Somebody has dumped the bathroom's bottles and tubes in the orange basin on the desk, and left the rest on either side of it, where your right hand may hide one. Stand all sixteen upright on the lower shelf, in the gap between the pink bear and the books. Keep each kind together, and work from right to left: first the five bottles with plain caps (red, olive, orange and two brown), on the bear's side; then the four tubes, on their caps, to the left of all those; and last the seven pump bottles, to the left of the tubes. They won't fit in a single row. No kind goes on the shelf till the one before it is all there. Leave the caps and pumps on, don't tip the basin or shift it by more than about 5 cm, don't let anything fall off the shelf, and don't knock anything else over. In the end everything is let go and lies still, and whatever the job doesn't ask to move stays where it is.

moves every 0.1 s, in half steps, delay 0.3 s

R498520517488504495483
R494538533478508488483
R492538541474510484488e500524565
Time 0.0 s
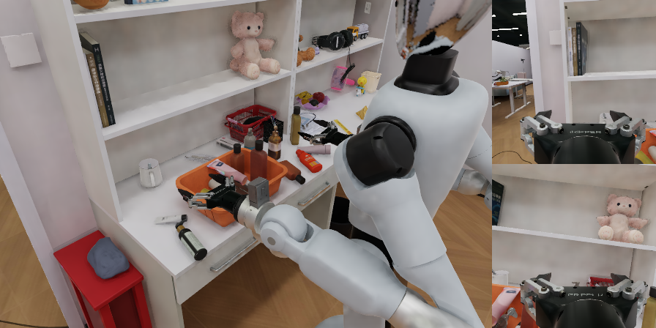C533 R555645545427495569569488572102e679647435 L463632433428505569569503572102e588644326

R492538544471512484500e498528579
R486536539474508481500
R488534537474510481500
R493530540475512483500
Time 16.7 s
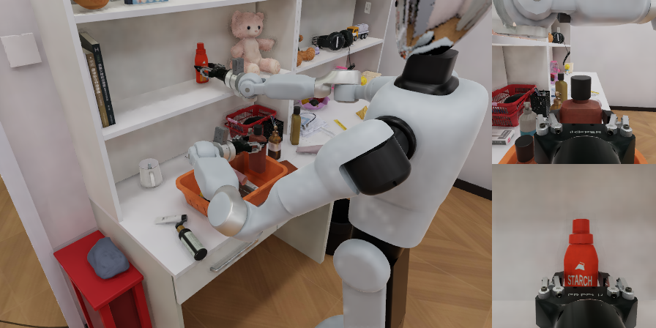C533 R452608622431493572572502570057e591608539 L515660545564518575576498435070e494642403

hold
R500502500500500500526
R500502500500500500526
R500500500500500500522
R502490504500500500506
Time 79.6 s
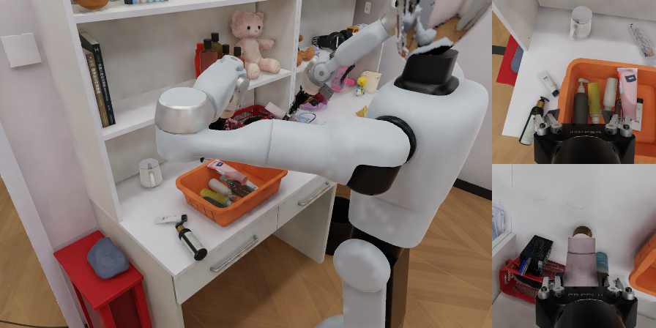C533 R538659589455581537454514413054e636539537 L469649491476594522559496580075e468572385

R411442440517506526490e471512511
R409442439515506528490
R411442438515506528490
R412440439515506528490
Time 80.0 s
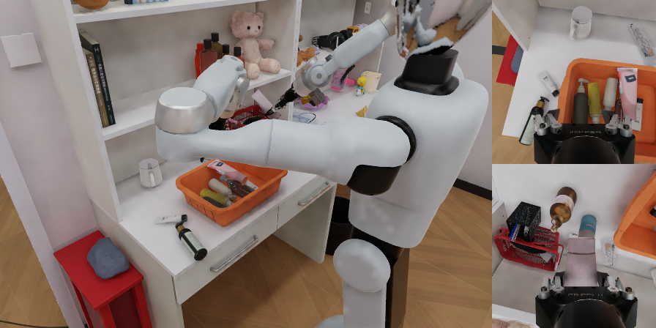C533 R520646580443565550445515418054e632539537 L469649491476594522559496580075e468572385

R412440439517506526490
R411438440517506526490
R411440440515504528490e411520497
R410438445515506528490e411532497
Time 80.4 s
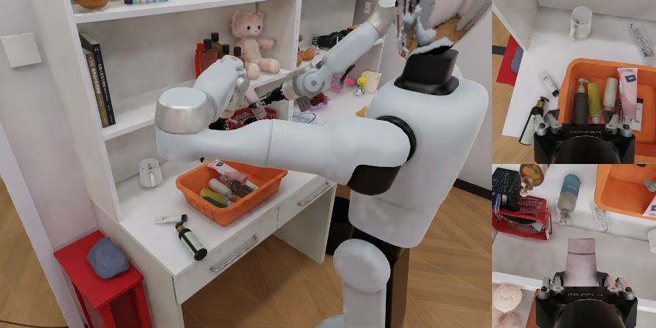C533 R503632570435545561437514423054e619540538 L469649491476594522559496580075e468572385

R411440449514508529490
R404436451516508530490
R403438458516508530490e400546479
R412450474512506525490e427560493
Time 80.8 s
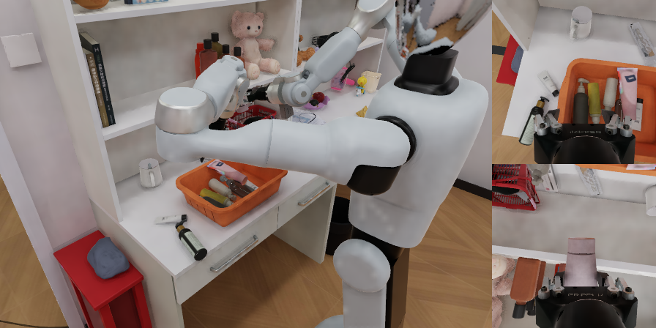C533 R486618560432523569430509429054e600544536 L469649491476594522559496580075e468572385

R427468493507508520490
R434468502506508517490
R453476498505504513490e475548504
R463490523e500560524
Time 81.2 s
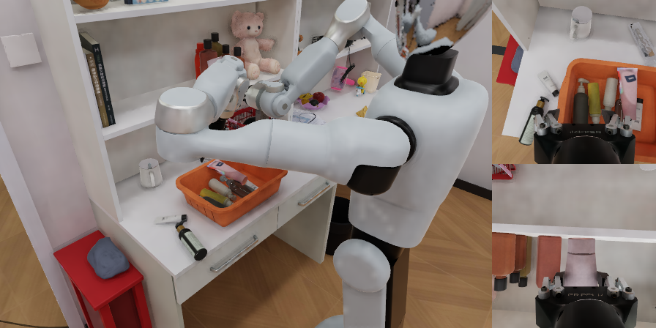C533 R469608555433505574426503433054e584552533 L469649491476594522559496580075e468572385

R463506553
R456498566
R471496544e503540514
R471498541e502548515
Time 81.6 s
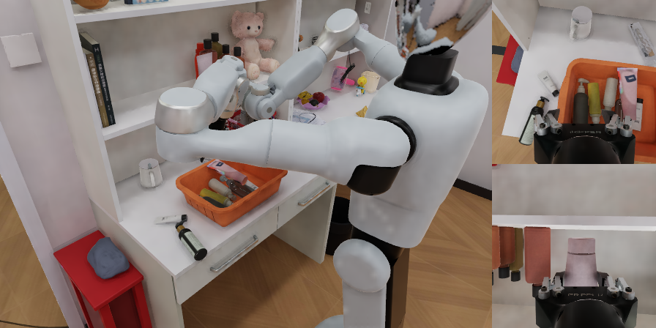C533 R459605558434500575425501434054e580560533 L469649491476594522559496580075e468572385

R461504549
R456498563
R469498542
R469498540e492536500
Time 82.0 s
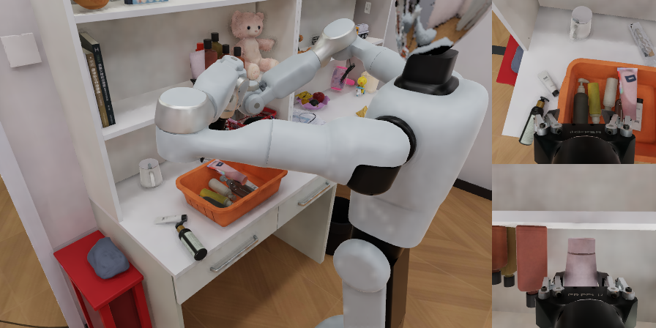C533 R452605567434500575425501434054e579567535 L469649491476594522559496580075e468572385

R458500546e486544498
R455502562
R471500544
R471502541
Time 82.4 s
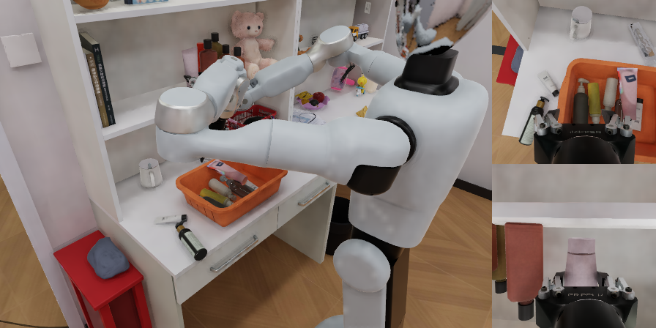C533 R444605576434500575425501434054e576573534 L469649491476594522559496580075e468572385

R458508546
R463508550
R471506547e476540481
R473506538e478538483
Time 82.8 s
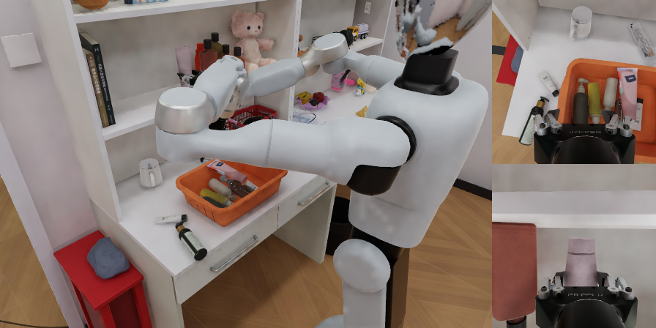C533 R436606585434500575425500434054e572579531 L469649491476594522559496580075e468572385

R480510531
R484508523
R485506519
R488508516
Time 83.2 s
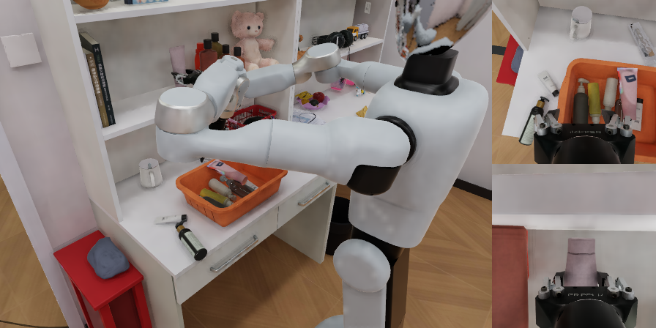C533 R431607593434500575425500434054e567584528 L469649491476594522559496580075e468572385

R493504510
R496506507
R493510505
R492512506e494522492
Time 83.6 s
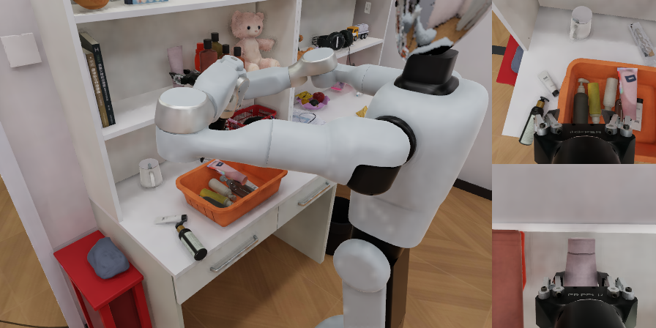C533 R429608596435500576424500435054e564587525 L469649491476594522559496580075e468572385

R494512503e497524494
R499516501
R499510499
R499504499
